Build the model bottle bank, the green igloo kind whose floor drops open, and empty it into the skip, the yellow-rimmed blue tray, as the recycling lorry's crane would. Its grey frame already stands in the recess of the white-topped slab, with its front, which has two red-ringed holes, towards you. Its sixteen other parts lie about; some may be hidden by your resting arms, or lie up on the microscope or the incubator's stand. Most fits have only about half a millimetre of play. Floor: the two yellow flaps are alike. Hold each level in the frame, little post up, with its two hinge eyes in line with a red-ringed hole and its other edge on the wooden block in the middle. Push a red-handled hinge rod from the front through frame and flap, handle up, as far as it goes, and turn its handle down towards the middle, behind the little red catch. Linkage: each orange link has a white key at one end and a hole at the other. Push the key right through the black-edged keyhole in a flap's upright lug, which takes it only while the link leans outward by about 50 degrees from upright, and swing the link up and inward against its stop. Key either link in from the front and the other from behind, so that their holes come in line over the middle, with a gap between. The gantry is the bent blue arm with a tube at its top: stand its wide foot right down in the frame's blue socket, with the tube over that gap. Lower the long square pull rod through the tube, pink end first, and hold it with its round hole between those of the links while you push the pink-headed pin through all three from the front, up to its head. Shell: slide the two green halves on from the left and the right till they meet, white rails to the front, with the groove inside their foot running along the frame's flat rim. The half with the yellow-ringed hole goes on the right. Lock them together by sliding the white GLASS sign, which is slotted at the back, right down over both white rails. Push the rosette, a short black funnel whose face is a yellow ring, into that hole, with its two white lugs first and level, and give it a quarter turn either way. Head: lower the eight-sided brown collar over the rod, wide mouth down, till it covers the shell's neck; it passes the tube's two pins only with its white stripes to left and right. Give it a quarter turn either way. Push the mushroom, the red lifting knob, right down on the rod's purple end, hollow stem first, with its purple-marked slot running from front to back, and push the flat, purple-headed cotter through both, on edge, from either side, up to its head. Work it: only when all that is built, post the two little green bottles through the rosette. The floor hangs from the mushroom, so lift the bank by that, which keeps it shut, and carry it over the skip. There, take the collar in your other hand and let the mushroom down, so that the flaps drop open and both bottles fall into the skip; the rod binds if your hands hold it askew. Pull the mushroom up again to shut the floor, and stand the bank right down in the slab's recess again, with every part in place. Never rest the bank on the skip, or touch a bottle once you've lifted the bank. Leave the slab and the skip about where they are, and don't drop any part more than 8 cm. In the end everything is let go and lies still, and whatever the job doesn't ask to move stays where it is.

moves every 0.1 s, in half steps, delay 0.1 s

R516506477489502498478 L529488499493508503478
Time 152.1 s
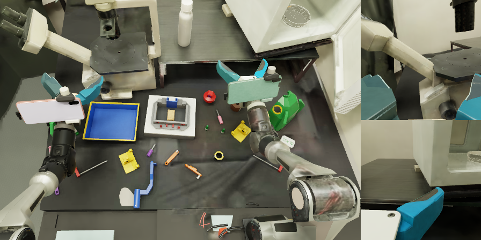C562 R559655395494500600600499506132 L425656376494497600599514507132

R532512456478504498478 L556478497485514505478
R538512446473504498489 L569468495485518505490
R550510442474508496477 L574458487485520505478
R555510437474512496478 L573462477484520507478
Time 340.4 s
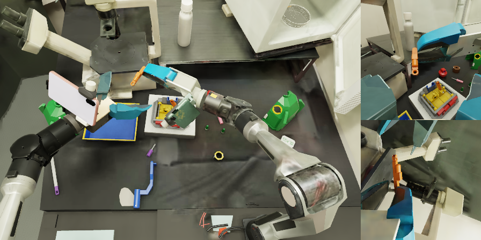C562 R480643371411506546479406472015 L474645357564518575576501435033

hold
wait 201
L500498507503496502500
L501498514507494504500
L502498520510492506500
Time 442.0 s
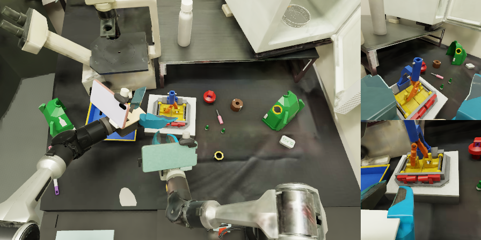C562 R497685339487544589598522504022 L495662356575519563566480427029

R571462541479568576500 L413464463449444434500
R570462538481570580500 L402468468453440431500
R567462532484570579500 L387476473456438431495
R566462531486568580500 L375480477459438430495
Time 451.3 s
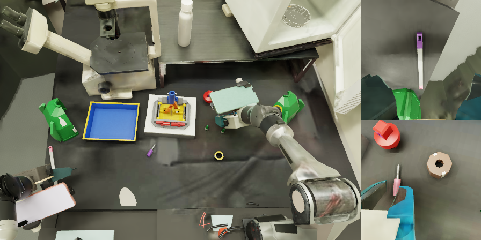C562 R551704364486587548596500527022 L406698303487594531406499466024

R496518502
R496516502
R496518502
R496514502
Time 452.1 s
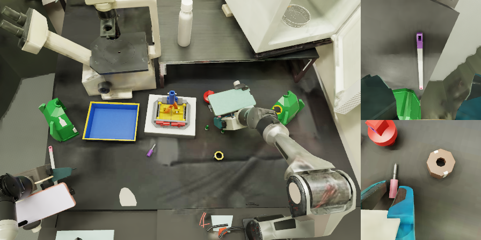C562 R550709365486587548596500527022 L406698303487594531406499466024

hold
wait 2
R498502499500498500494
R498502499500498500494
R499502497500500500489
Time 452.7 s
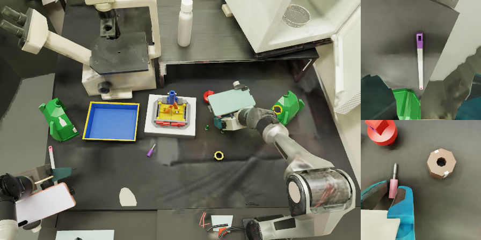C562 R550709365486586548596500527018 L406699303487594531406499466024

R501500498500500500490
R501500498500500500493
R501500498500500500494
R499500497500500500495
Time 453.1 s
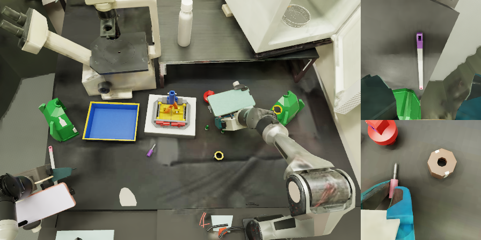C562 R550709365486586548596500528009 L406699303487594531406499466024

R499500497500500500495
R501500498500500500504
hold
hold
hold
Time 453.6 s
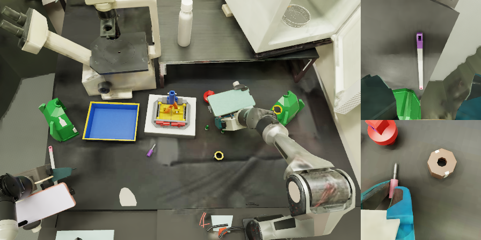C562 R550709365486586548596500528009 L406699303487594531406499466024

R499498497 L499512502
R499494497 L500524504
R499484497 L499518506
R499472497 L496506510
R494446487499506506500 L494498510
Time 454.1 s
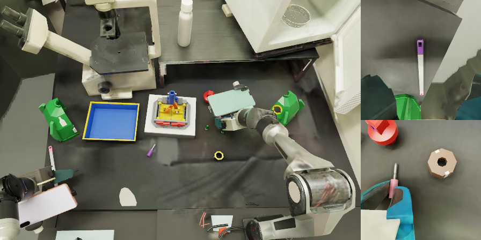C562 R550709365486587548596500528009 L407702302488595529406499466024

R489422479499512513500 L495496509
R486408473498516518500 L495496509
R488432481499512513500 L495496509
R488436474498512515500 L496496507
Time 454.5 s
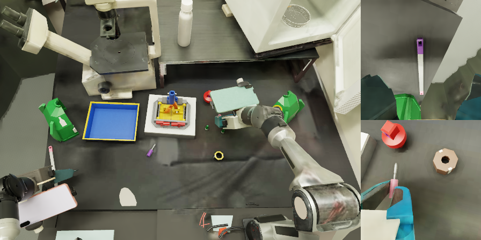C562 R548699361483586548597506523009 L407702302488595529406499466024

R483432466498514518500 L496496510
R478420459497516520500 L496496510
R485436472499514516500 L496496507
R475442468498512518500 L496496507
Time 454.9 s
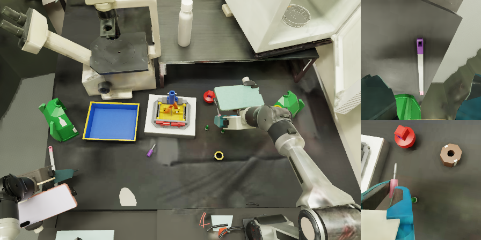C562 R545690356479585548598514517009 L407702302488595529406499466024

R466442460497510520500 L495496509
R456434449497510524500 L496496510
R465450462498508518500 L496496510
R455456466497506520500 L495496509
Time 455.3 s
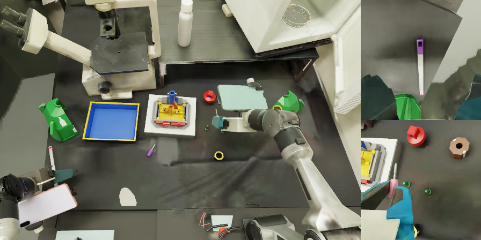C562 R541682350474584548597523511009 L407702302488595529406499466024

R443460463498504522500 L495496509
R429458454498502527500 L496496507
R449468464496502521500 L496496507
R443482470496502521500 L498496508
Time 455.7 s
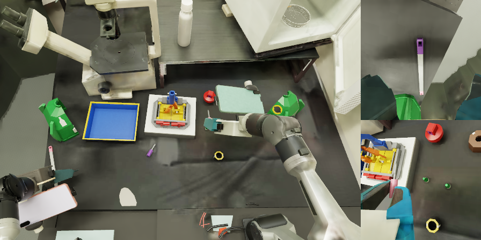C562 R532676345466581548594534510009 L407702302488595529406499466024

R431488474497502524500 L498496508
R417488475497500528500 L495496509
R440486487498502522500 L495496509
R439490500501506522500 L496496507
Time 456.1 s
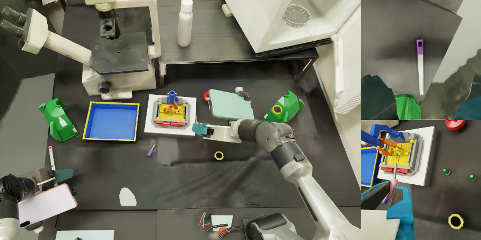C562 R522676340456578545589544510009 L407702302488595529406499466024

R433500510501508524500 L496496510
R428506514501510524500 L496496510
R441506513499508521500 L495496509
R456508518498512518500 L495496509
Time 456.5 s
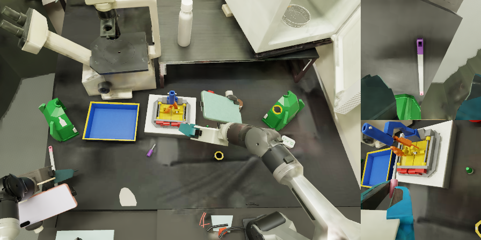C562 R511677340449572547584554509009 L407702302488595529406499466024

R466508521498514515500 L496496507
R471508524499514513500 L498496508
R475506522498512511500 L498496508
R480504518498512511500 L495494509
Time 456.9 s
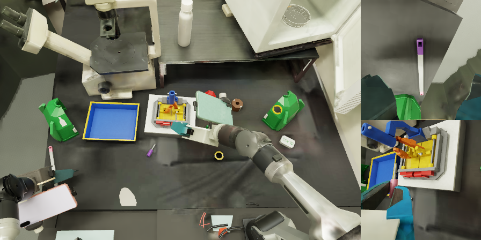C562 R505679343447569549581559505009 L407702302488595529406499466024

R483504516499510509500 L495494509
R484504514499510509500 L495496509
R484504514498510508500 L496494510
R485504512498510508500 L495494509
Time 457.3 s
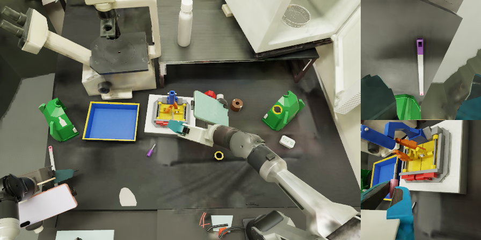C562 R503680345447567552579562501009 L407702302488595529406499466024

R491500511499508506500 L495494509
R495498509499506506500 L496494510
R497496505 L496494510
R498498503 L495494509
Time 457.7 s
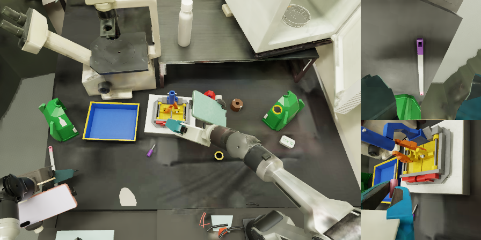C562 R501681346446566553577564499009 L407702302488595529406499466024

L495494509
L495494509
R500498504 L495494509
R500498504 L496494510
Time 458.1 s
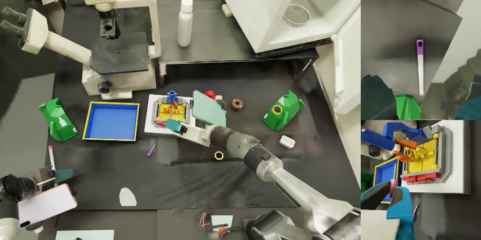C562 R501681346446566553577564498009 L407702302488595529406499466024

L496494510
R499496502 L495494509
R499496502 L495494509
R499496502 L495494509
R501496503 L496494510
R501496503 L496494510
L495494509
L495494509
L495494509
L495494509
L495494509
L495494509
L496494510
L496494510
L498496508
L496496507
L496496507
L496496507
L497496505
L497496505
L499496506
L499496506
L498510508
L496522510502500504500
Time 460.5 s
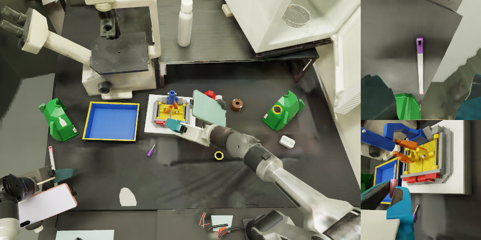C562 R501681346446566553576565498009 L406702303488595530406499466024

L496528510
L498526508
L497514505
L497512505
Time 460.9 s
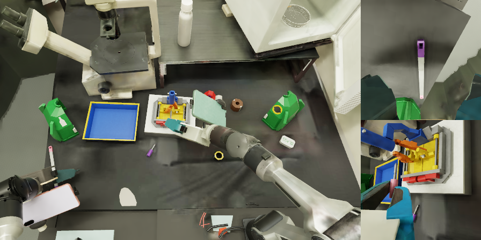C562 R501681346446566553576565498009 L406706304488594530406499465024

L497512505
L497516505
L496512502
L496512502
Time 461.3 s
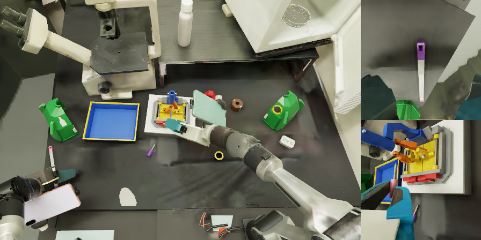C562 R501681346446566553576565498009 L406708304487594530406499465024

L496512502
L496508502
L496504502
L498504499
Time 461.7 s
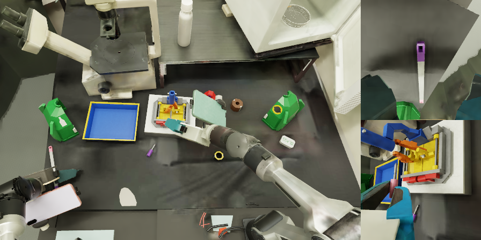C562 R501681346446566553576565498009 L406709305487594531406499465024

hold
L498504499
L498504499
L499504497
L499504497
L499504497
L499504497
L499504497
L499504497
hold
L501504498499502502494
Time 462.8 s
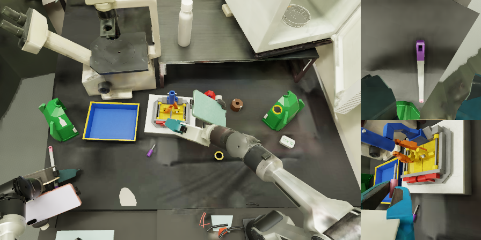C562 R501681346446566553576565498009 L406709305487594531406498465024

L501504498500502500494
L500504496500500500488
L500502496498500499489
L502502497498500499492
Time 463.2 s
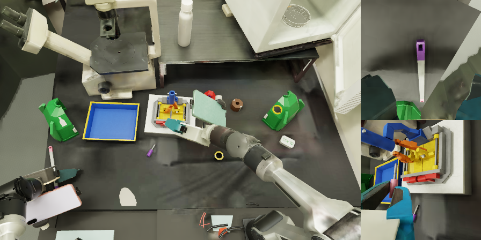C562 R501681346446566553576565498009 L406710305486594532406498466012

L500502496498500499494
L500500496498500499495
L500500496498500499495
L502500497498500499504
L502502497
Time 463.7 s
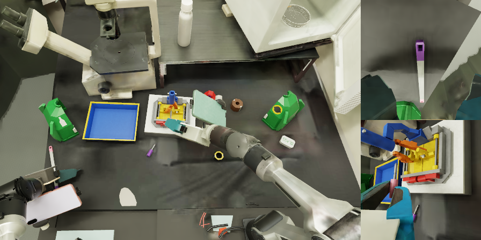C562 R501681346446566553576565498009 L406710305486594532406498466009

L500500496
L500500496
L500502496
L500502496
L500500496
L500500496
L500500496
L500500496
L500500496
L500500496
L500500496
L500498496
L500496496
L500484496
L500474496
L485458498499506506500
L468446502499514516500
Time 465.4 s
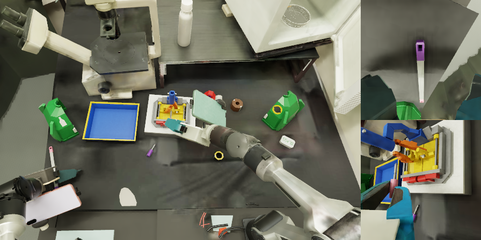C562 R501681346446566553576565498009 L406709304487594530406498466009

L444422508501524529500
L426402513503532537500
L414382513501536545500
L410370513497540550500
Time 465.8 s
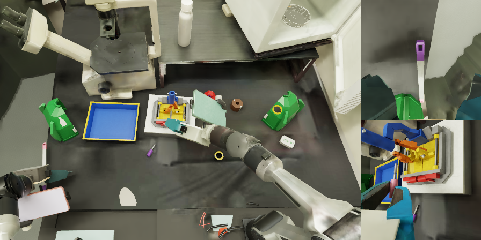C562 R501681346446566553576565498009 L399700305479593531403484481009

L412360514496538552500
L414356513494538552500
L422352516492536551500
L428352517490536550500
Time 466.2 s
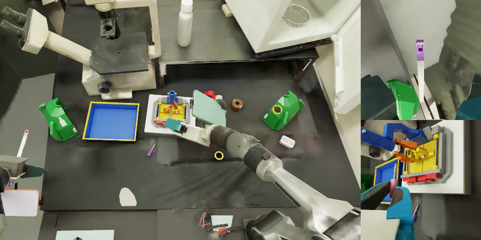C562 R501681346446566553576565498009 L385681307462586534409458504009

L437352522488536549500
L446354530487536551500
L458354542487538551500
L466354552485540552500
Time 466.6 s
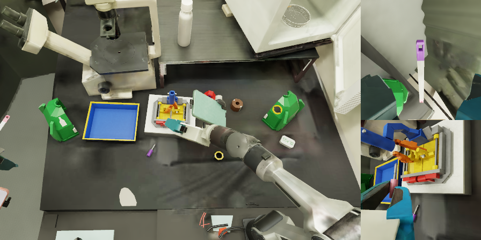C562 R501681346446566553576565498009 L374659312447576538427436526009

L482360564485544552500
L494364574485546552500
L516376585486546550500
L531384592484546549500
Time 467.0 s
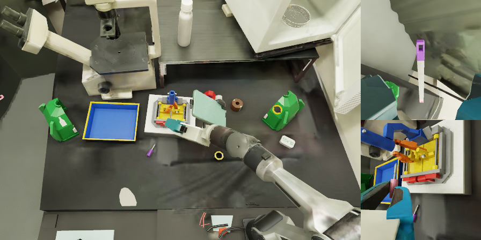C562 R501681346446566553576565498009 L372639324439564547457424548009

L549400596485546547500
L560412598486546545500
L576426594488546542500
L584434592490546539500
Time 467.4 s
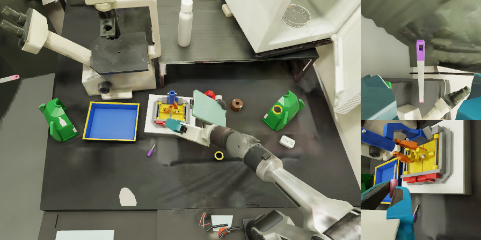C562 R501681346446566553576565498009 L380627341439554558494424564009

L559450557496530526500
L528460527502514513500
L504466505506504506500
L498466499508500502500
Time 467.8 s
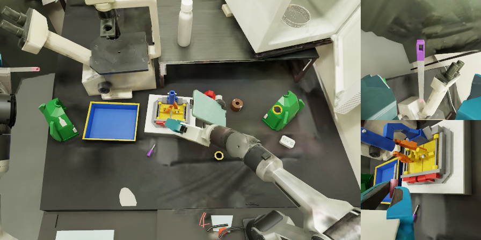C562 R501681346446566553576565498009 L390623351443550565515428568009

L498470496508500502500
L499470497509500501500
L499472497507500500500
L501472498507500500500
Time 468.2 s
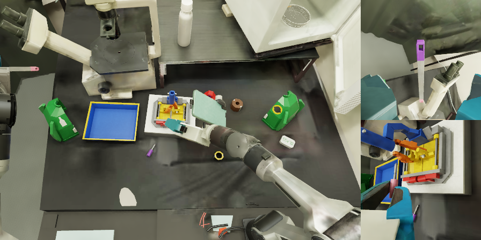C562 R501681346446566553576565498009 L389623351442549565516429568009

L499472497507500500500
L499472497507500500500
L500474496507500500500
L499474497507500500500
L500474496507500500500
L500474496507500500500
L499474497507500500500
L499474497507500500500
L499474497507500500500
L500474496507500500500
L500474496507500500500
L499478497507500500500
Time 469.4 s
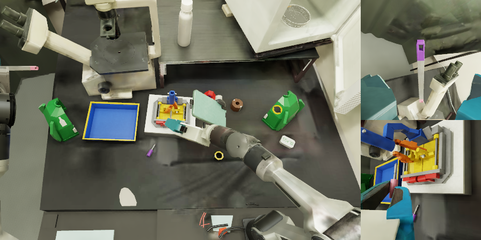C562 R501681346446566553576565498009 L389622351442549565516428568009

L499478497507500500500
L500478496507500500500
L499478497507500500500
L501478498506500499500
L499478497506500499500
L500480496507500500500
L500486496
L502486497
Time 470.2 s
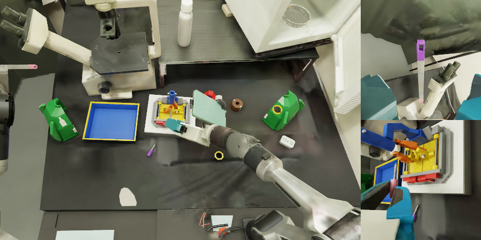C562 R501681346446566553576565498009 L389621351442548566516428567009

L500484496
L500484496
L500484496
L500484496
L500484496
L500484496
L500486496
L501488498
